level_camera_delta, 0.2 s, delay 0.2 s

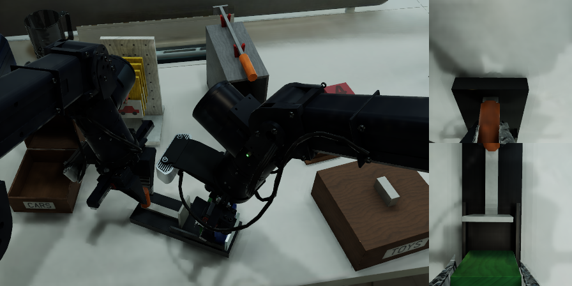R -7 538 367, -37 92 13, 37 1 93, 44. L -109 555 408, 30 95 -12, 37 0 93, 15. Camera 602, 0 73 68, 100 0 0

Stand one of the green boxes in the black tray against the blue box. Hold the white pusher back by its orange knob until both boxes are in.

R499501501501500501490 L500500500500500500492
